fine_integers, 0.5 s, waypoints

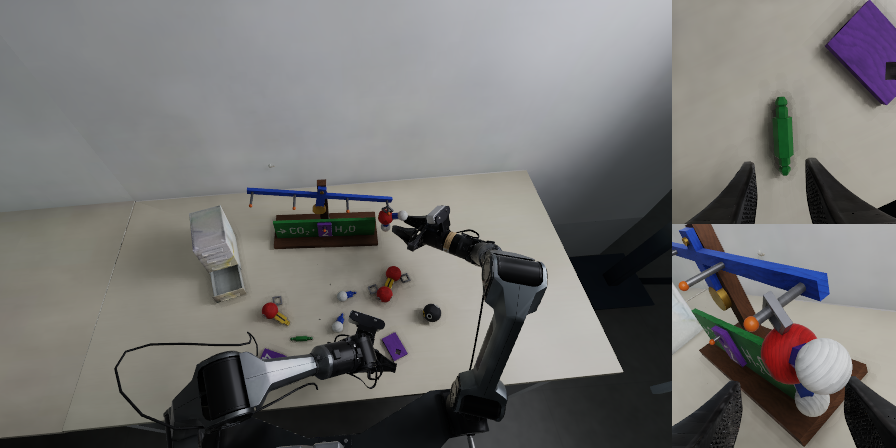R 466 -242 134, 63 74 -22, 67 -67 -32, 59. L 130 -82 63, 19 -7 -98, -40 -92 -1, 28. Camera -87 -25 983, 56 -3 -83, -9 -100 -3
46567,-24172,13429,-19557,-5346,-13341,5916,12976,-8158,6345,30295,-6266,3066,2825

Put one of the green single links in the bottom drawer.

46571,-24175,13421,-19577,-5327,-13329,5936,12981,-8354,6084,30217,-6373,3200,2716
